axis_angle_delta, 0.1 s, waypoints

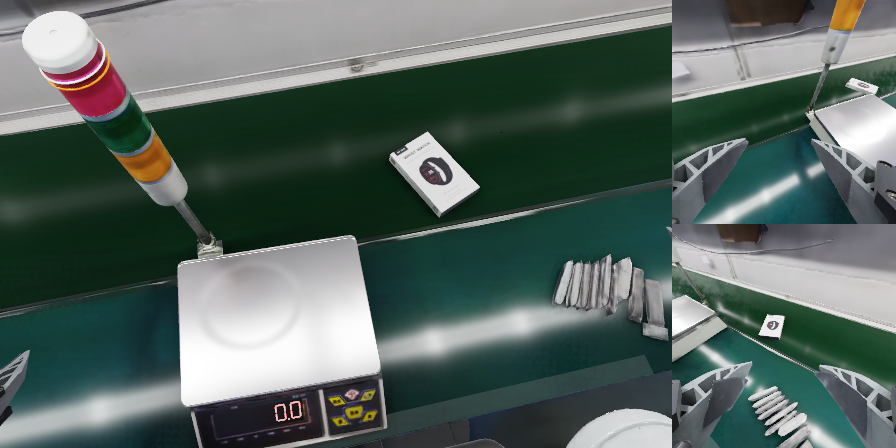R 258 -506 254, 69 41 -59, 50 -86 -1, 79. L 266 396 246, 75 -33 -58, -41 -91 -1, 79. Camera 106 11 782, 41 -8 -91, -20 -98 0

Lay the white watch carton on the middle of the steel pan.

left position: 1.9 -5.4 -4.3; rotation: -0.60 0.05 -0.80 6.3
